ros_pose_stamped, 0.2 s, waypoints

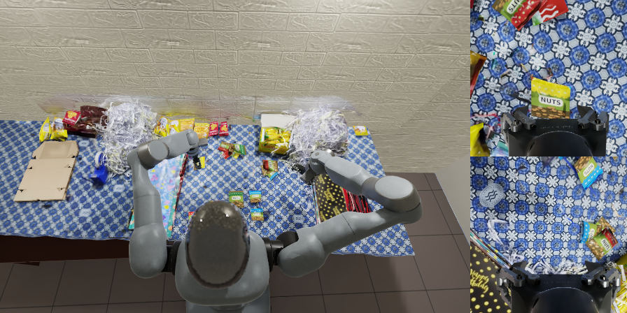R 420 -404 159, 21 6 -98, 70 69 19, 102. L 597 162 28, 7 -3 -100, -96 -29 -6, 88. Camera -90 -27 1339, 48 -3 -88, -4 -100 1
right_pose: {position: {x: 0.4202, y: -0.4042, z: 0.1591}, orientation: {x: 0.390, y: 0.915, z: 0.070, w: 0.083}}
right_gripper: {position: 0.1016}
left_pose: {position: {x: 0.5972, y: 0.1621, z: 0.0277}, orientation: {x: -0.802, y: 0.597, z: -0.038, w: 0.009}}
left_gripper: {position: 0.0884}

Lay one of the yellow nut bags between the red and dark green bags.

right_pose: {position: {x: 0.4204, y: -0.4041, z: 0.1593}, orientation: {x: 0.390, y: 0.914, z: 0.070, w: 0.083}}
right_gripper: {position: 0.1018}
left_pose: {position: {x: 0.6012, y: 0.1633, z: 0.0133}, orientation: {x: -0.802, y: 0.596, z: -0.039, w: 0.009}}
left_gripper: {position: 0.0829}
